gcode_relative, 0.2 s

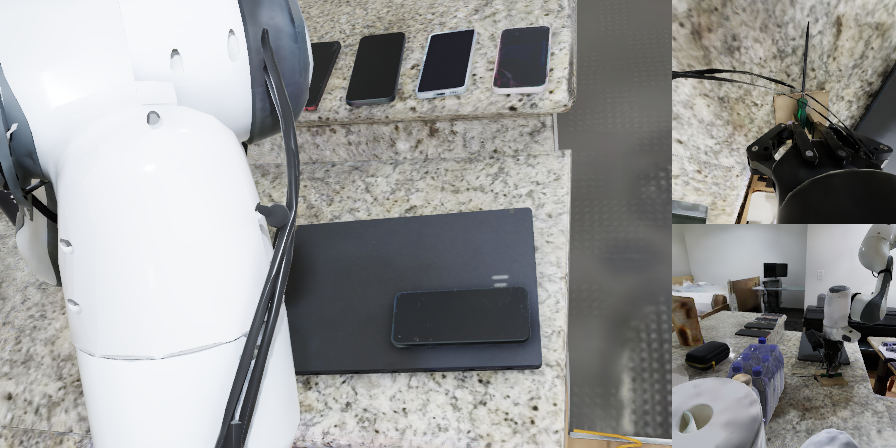R 492 265 26, 0 0 -100, 18 -98 0, 18. Camera -144 -184 789, 69 21 -69, 6 -97 -24

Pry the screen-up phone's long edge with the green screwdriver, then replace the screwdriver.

G91 G1 X6.7 Y-18.6 Z29.3 A0.7 B1.1 C-9.8 S0.6
